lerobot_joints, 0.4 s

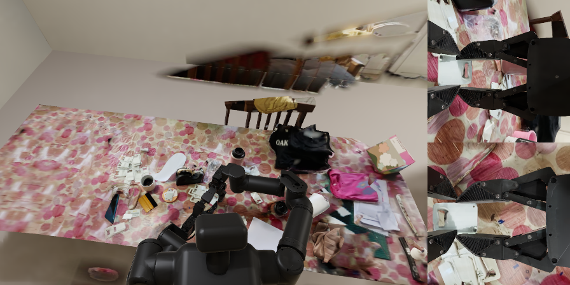R joints 102 -150 -84 -102 7 19 76, 399 -9 85, -7 5 -100, 57 82 0, 45. L joints 21 20 -27 -132 4 36 -2, 376 7 85, 75 -51 -42, -56 -83 0, 45. Camera -97 33 1333, 57 -3 -82, 0 -100 3
{"right_j1.pos": 101.6, "right_j2.pos": -150.0, "right_j3.pos": -83.6, "right_j4.pos": -102.0, "right_j5.pos": 7.1, "right_j6.pos": 18.5, "right_j7.pos": 76.3, "right_grip.pos": 42, "left_j1.pos": 20.9, "left_j2.pos": 20.4, "left_j3.pos": -26.6, "left_j4.pos": -132.4, "left_j5.pos": 3.9, "left_j6.pos": 36.4, "left_j7.pos": -2.0, "left_grip.pos": 42}

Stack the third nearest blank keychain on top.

{"right_j1.pos": 101.6, "right_j2.pos": -150.0, "right_j3.pos": -83.7, "right_j4.pos": -102.2, "right_j5.pos": 7.0, "right_j6.pos": 19.0, "right_j7.pos": 76.3, "right_grip.pos": 55, "left_j1.pos": 20.7, "left_j2.pos": 20.8, "left_j3.pos": -26.6, "left_j4.pos": -132.4, "left_j5.pos": 4.1, "left_j6.pos": 36.4, "left_j7.pos": -2.3, "left_grip.pos": 29}
